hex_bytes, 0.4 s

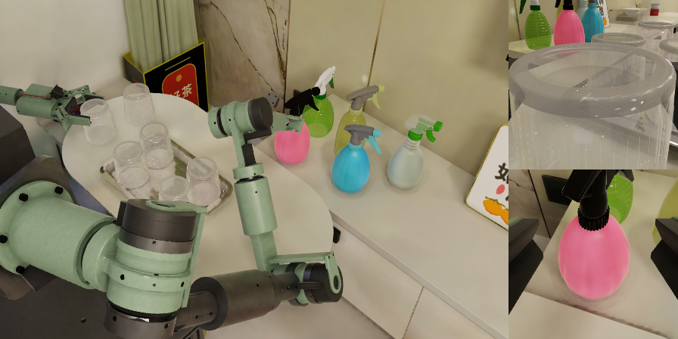R 68 873 1010, 39 57 72, 88 -1 -47, 57. L -397 941 1109, 97 0 -24, -24 0 -97, 69. Camera 1044, 0 72 69, 100 0 0

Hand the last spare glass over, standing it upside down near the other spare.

84B7E9B1A8047FD8085827227FF7FB7FC800809394
